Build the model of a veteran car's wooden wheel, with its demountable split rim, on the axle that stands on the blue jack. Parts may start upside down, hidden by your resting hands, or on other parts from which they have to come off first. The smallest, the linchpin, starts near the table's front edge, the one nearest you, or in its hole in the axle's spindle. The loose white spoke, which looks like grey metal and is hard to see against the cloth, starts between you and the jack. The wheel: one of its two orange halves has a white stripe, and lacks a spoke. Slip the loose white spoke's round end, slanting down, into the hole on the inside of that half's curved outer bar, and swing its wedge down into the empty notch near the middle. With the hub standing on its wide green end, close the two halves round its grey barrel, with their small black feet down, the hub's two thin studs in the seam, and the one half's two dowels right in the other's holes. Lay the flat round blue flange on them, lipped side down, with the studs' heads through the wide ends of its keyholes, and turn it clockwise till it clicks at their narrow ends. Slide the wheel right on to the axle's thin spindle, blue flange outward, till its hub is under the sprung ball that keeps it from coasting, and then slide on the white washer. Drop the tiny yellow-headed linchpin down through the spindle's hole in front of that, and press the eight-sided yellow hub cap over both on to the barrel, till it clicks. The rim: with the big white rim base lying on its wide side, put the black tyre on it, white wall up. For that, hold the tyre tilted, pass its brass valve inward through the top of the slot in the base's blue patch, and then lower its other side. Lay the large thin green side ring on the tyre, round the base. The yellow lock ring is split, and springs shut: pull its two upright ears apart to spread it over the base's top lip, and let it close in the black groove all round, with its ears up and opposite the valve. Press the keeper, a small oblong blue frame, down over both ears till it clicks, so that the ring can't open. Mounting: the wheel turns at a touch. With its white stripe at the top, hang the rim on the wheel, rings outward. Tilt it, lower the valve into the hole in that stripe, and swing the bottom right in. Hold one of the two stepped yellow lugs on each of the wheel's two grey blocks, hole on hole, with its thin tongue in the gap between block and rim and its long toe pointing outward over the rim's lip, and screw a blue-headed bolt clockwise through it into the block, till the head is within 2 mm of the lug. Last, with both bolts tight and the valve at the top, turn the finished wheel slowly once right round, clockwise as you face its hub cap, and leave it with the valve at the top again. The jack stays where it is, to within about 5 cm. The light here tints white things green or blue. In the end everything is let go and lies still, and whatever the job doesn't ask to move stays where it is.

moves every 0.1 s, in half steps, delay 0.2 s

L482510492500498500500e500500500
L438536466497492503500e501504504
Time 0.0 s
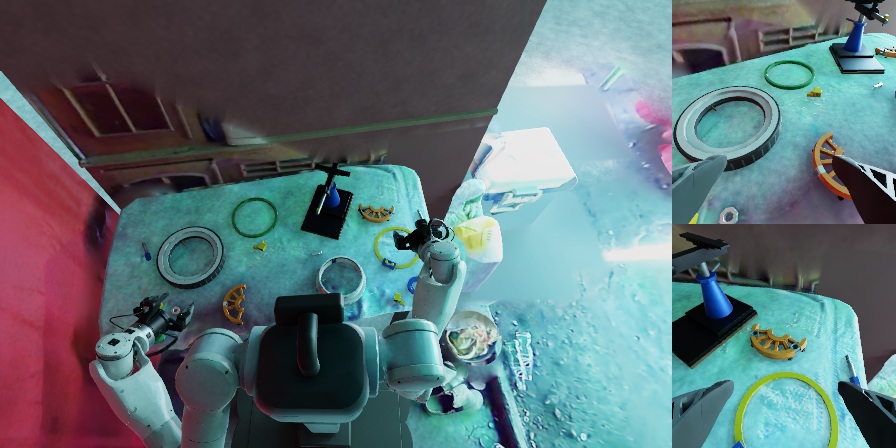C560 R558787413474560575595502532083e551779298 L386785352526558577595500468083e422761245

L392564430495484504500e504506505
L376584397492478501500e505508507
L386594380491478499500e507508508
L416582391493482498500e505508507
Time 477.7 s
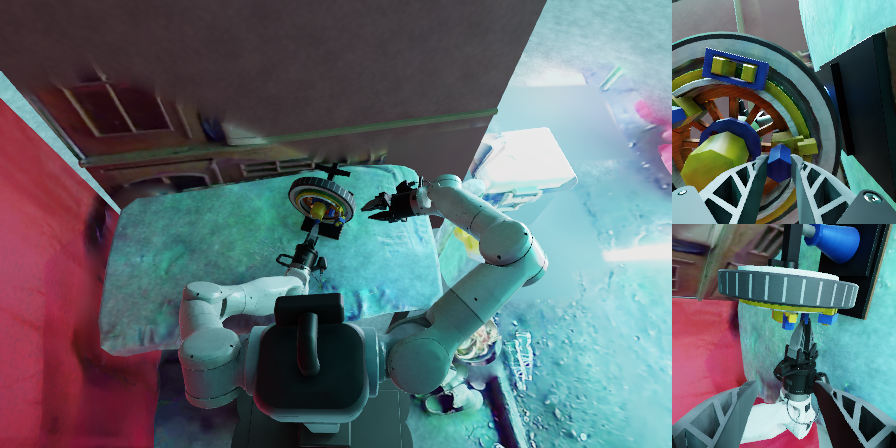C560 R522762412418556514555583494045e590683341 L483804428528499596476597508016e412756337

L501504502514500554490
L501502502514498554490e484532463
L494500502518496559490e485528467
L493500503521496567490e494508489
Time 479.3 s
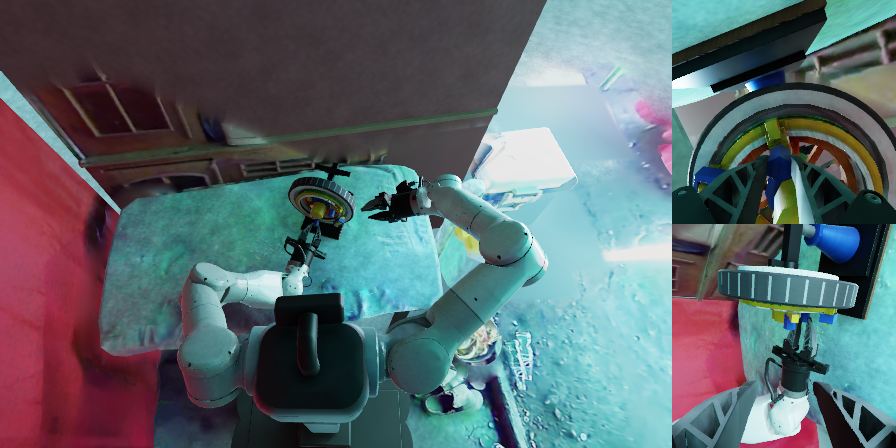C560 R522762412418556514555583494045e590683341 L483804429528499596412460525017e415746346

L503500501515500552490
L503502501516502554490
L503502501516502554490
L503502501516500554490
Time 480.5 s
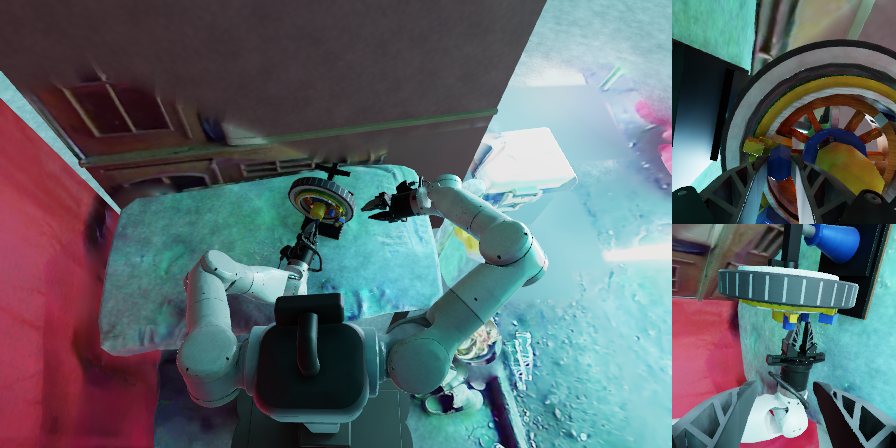C560 R522762412418556514555583494045e590683341 L483804429528499596477403505017e420740351

L500502500500500500514
L500502500500500500510
hold
hold
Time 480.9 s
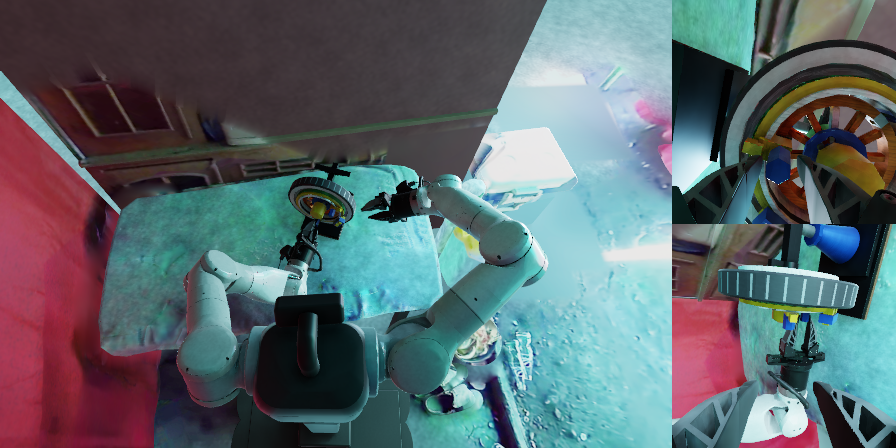C560 R522762412418556514555583494045e590683341 L483804429528499596477403505028e420740351

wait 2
L502500499491500471500
L502500499483502442500
L494502500480500435500
L493502503480498437500
L496502501480500437500
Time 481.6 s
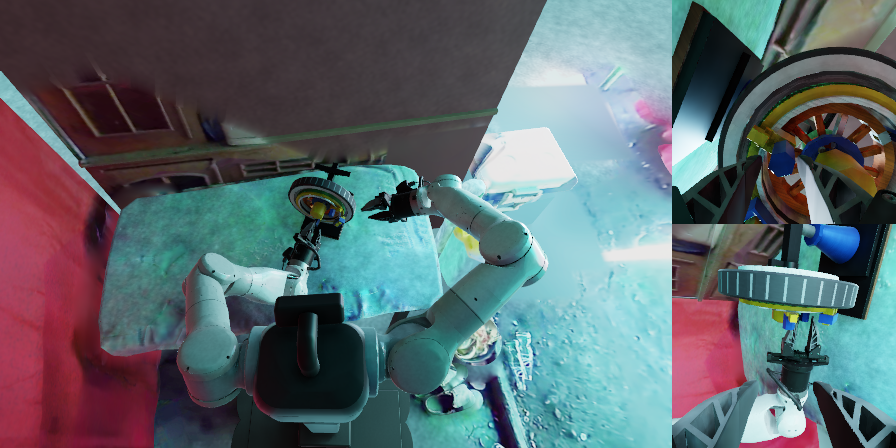C560 R522762412418556514555583494045e590683341 L484804429529499596451414514029e419742350

L494502502480500435500
L492502501480498435500
L496502500480498435500
L496502501480500435500
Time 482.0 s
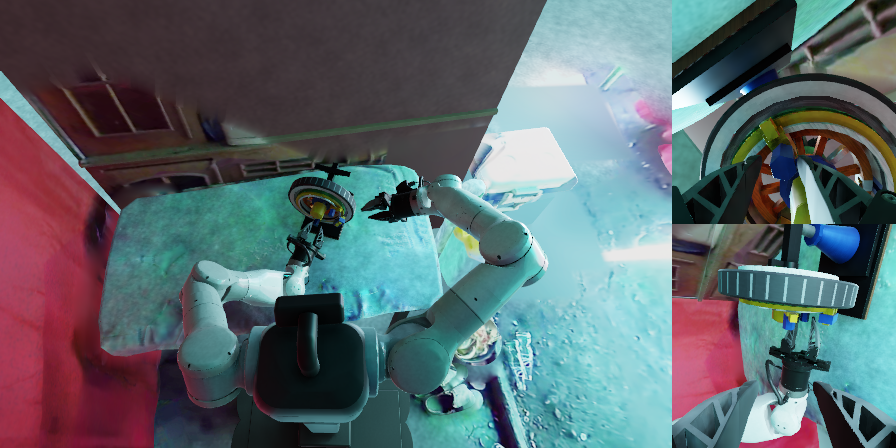C560 R522762412418556514555583494045e590683341 L484804429529499596417450525029e416746346

L494502502480500435500
L494502502480500437500
L496502500480500437500
L494500500480498435500e487540456
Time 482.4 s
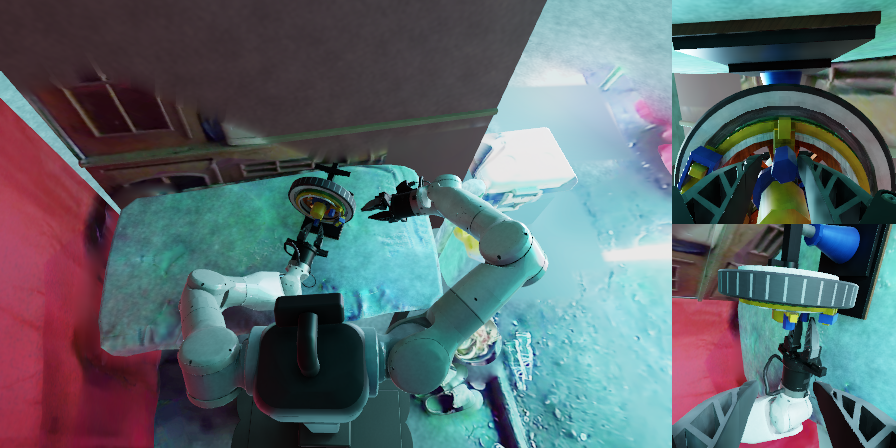C560 R522762412418556514555583494045e590683341 L484804429529499596404494529029e414750342

L494500500482498434500e490548446
L492504501479498433500
L494502502480500435500
L494502500480500435500
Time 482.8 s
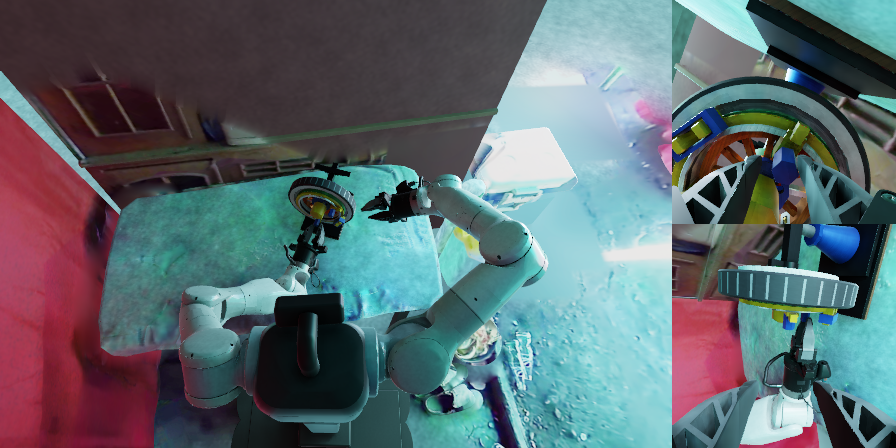C560 R522762412418556514555583494045e590683341 L484804429529499596417550526029e412758333

L495504498480500435500e510544443
L496502500480500435500e516540445
L497504499479498433500
L498500501479498433500
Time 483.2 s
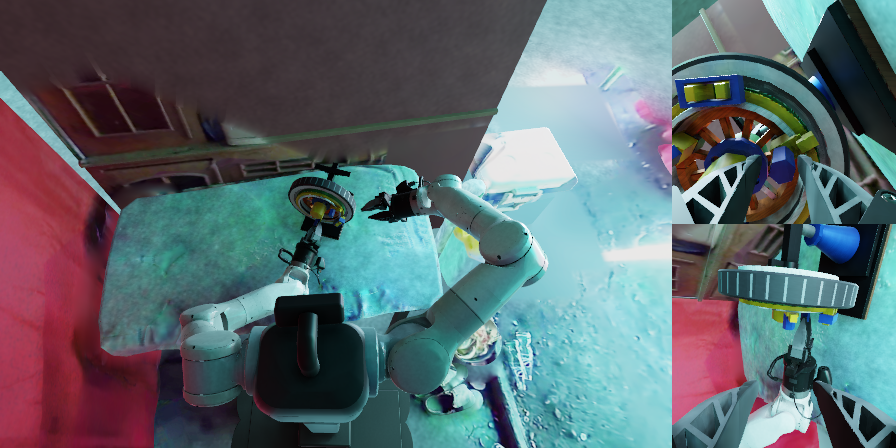C560 R522762412418556514555583494045e590683341 L483804429530499596447583518029e413765325

L500500500479500433500
L500498500482500434500
L502500499482500434500
L502500499490500461477
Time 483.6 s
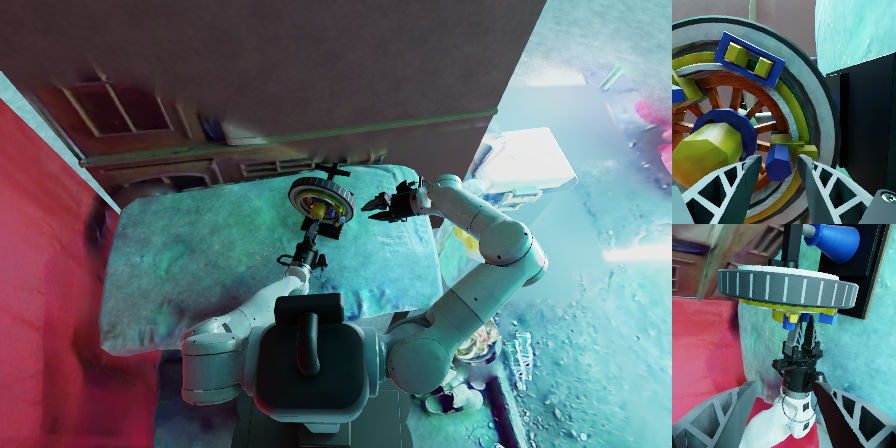C560 R522762412418556514555583494045e590683341 L483804429528499596500600501029e417771316

L500498500498500490477
L500500500500500500489
L500500500500500500491
L500500500500500500491
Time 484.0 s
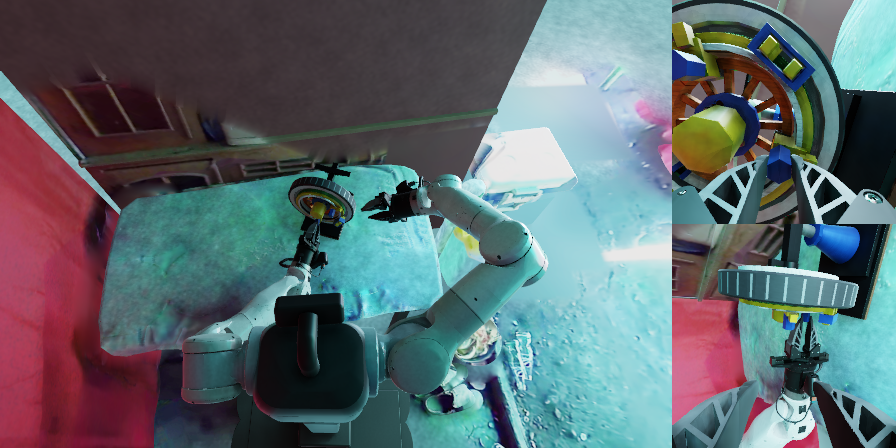C560 R522762412418556514555583494045e590683341 L483804429528499596522597495017e419773313

L500500500500500500491
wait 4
L500500500506500521490
L500500500513500544490
L501500502515500550490
L501500502515500550490
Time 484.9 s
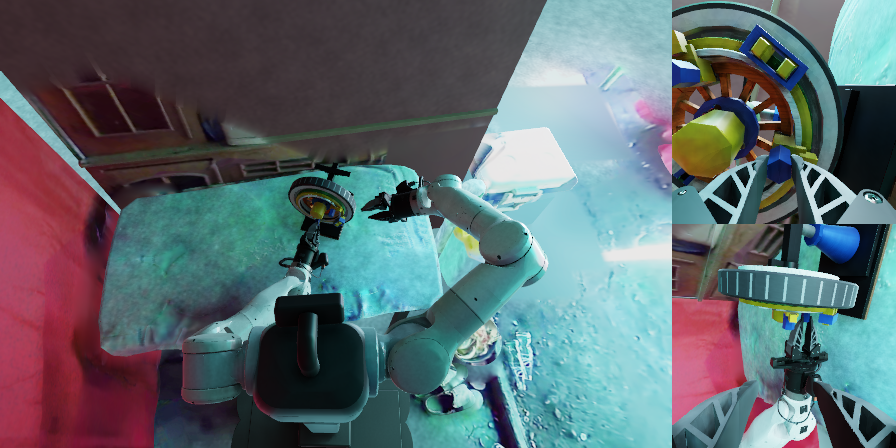C560 R522762412418556514555583494045e590683341 L483804429528499596511599498017e418772314

L501500502515500550490
L501500502515500550490
L501500502515500552490
L500500500515500552490
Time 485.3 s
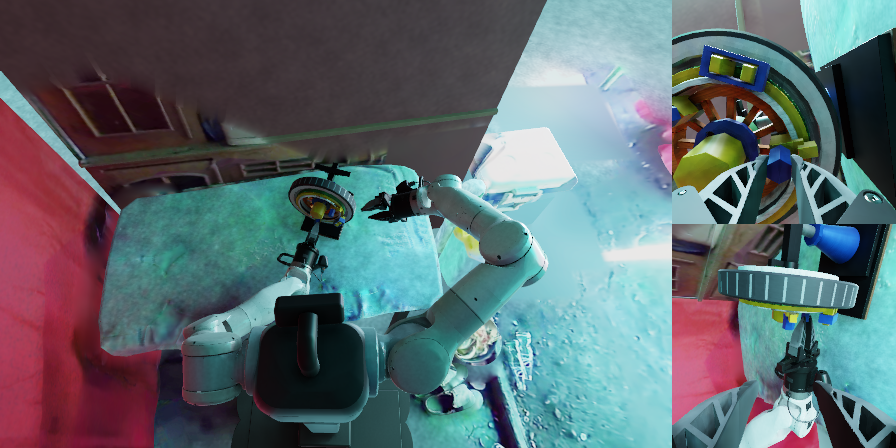C560 R522762412418556514555583494045e590683341 L483804429528499596474596509017e416769319

L500500500515500550490
L501500502515500550490
L501500502513500551490
L500500500513500551490
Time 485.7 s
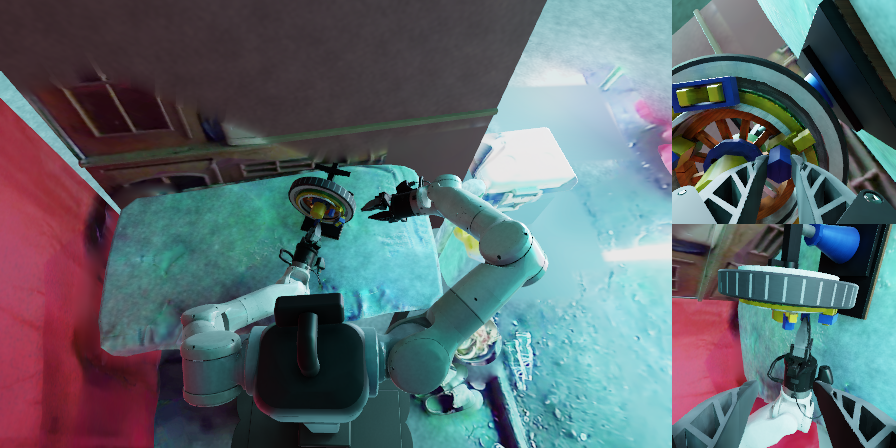C560 R522762412418556514555583494045e590683341 L483804429528498596439577519017e413765325

L500500500515500550490e496490512
L500502500515500550490e497496503
L498504501515500550490
L499502503515500550490
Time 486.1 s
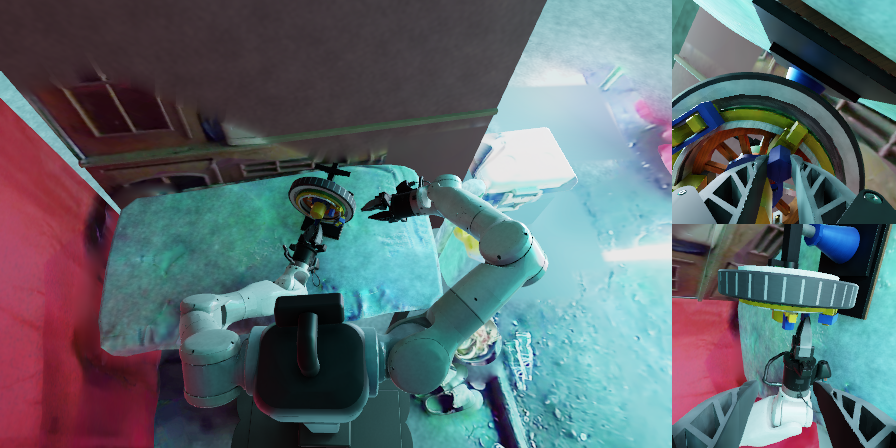C560 R522762412418556514555583494045e590683341 L483804429528499596415546526017e412760331

L498502501515500550490
L500502500513498551490
L500502500513498553490
L500500500515500550490
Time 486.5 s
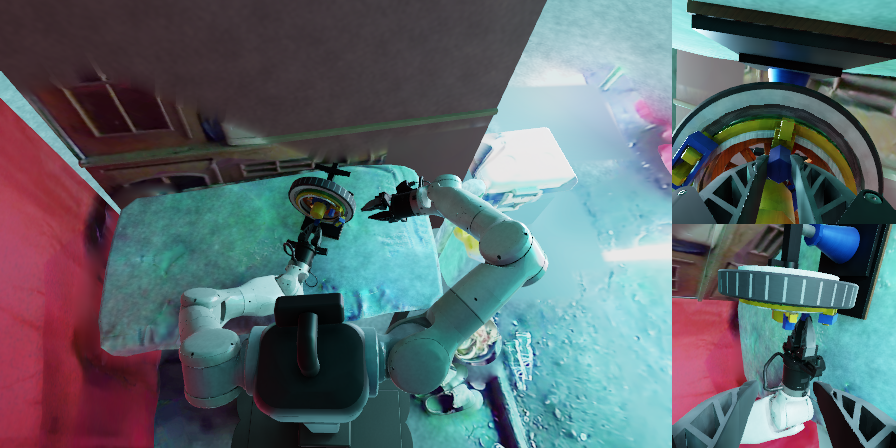C560 R522762412418556514555583494045e590683341 L483804430529498596405508529017e412758334

L500502500515500550490e498492507
L500502500515500550490
L500500500515498550490
L500500500515500552490
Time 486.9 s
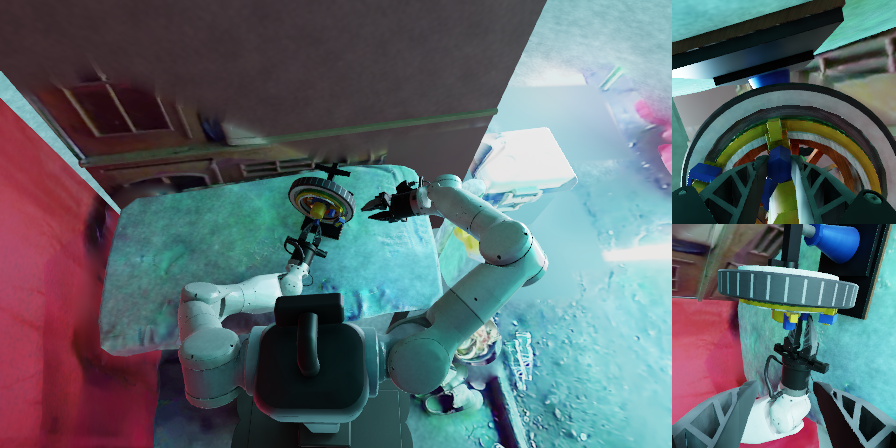C560 R522762412418556514555583494045e590683341 L483804430529499596408473527016e411755336

L506502498515502550490
L506502498515500550490
L500500500500500500490
L500500500500500500490
